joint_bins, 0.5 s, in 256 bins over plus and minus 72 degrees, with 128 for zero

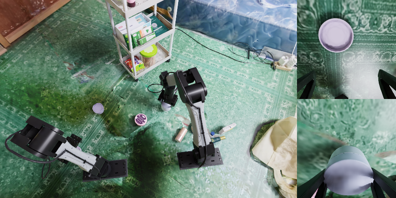R joints 12 137 80 -37 -4 44, 370 -137 71, -8 5 -100, -53 -85 0, 64. L joints 58 110 38 -20 6 1, 137 423 96, 6 -8 -99, 85 -52 9, 97. Camera -114 14 1070, 47 -3 -88, -11 -99 -2

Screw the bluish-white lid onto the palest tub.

129 133 130 135 129 129 61 127 134 131 135 127 130 254
